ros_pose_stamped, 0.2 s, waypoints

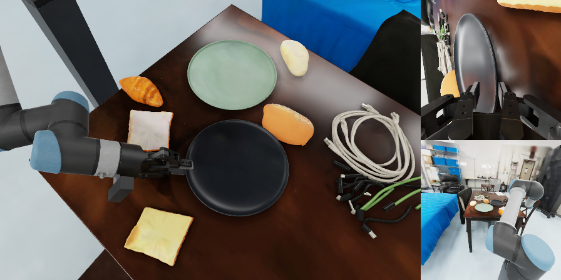R 869 -162 35, 57 63 -53, -36 -40 -85, 28. Camera 1078 -294 652, -30 33 -89, 75 67 0
pose: {position: {x: 0.8690, y: -0.1624, z: 0.0354}, orientation: {x: -0.817, y: 0.313, z: -0.173, w: 0.452}}
gripper: {position: 0.0283}

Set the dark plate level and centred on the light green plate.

pose: {position: {x: 0.8699, y: -0.1619, z: 0.0312}, orientation: {x: -0.817, y: 0.313, z: -0.172, w: 0.452}}
gripper: {position: 0.0001}
